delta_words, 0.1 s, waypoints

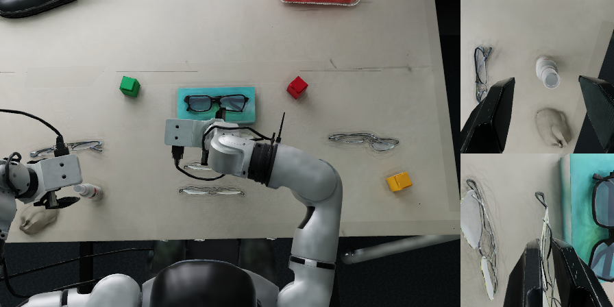R -37 785 182, -18 96 21, 7 -20 98, 9. L -288 721 76, 33 94 9, 25 0 -97, 53. Camera 861, 1 98 18, 100 -1 0

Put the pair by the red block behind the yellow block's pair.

R left 17 down 8 near 4 cw 1 close 9 L right 0 tipaway 0 open 1
